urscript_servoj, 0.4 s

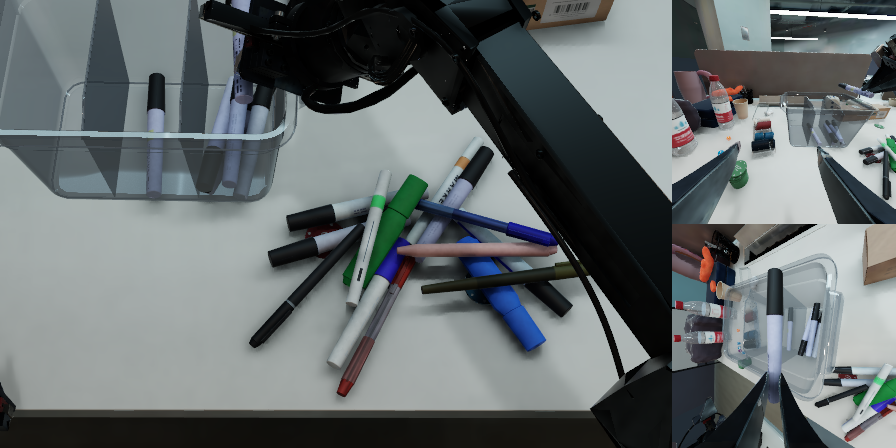R joints 35 127 131 -54 -16 41, 447 64 207, 32 58 -75, 10 -80 -59, 14. L joints -1 2 1 2 0 0, 250 300 178, 100 -1 -1, -1 -100 0, 88. Camera 0 1 847, 44 -1 -90, 2 -100 2
servoj([0.6146, 2.2128, 2.2842, -0.9375, -0.2868, 0.7159]) # right
rq_move(213) # right
servoj([-0.0116, 0.0323, 0.0228, 0.0435, -0.0019, 0.0050]) # left
rq_move(0) # left

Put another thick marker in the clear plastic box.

servoj([0.6368, 2.2361, 2.2391, -0.8309, -0.2444, 0.7922]) # right
rq_move(255) # right
